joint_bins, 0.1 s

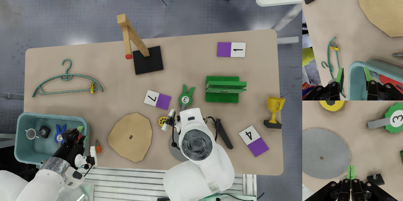R joints 22 -15 2 -147 -1 131 -34, 388 -237 62, 0 0 -100, 87 -49 0, 0. L joints -22 -39 -13 -163 24 151 37, 376 204 152, 55 3 -83, -83 -3 -55, 41. Camera 467 -210 860, 5 19 -98, 1 -98 -19

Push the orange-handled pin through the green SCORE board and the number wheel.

128 128 128 128 128 128 128 0 125 125 125 126 131 123 134 122
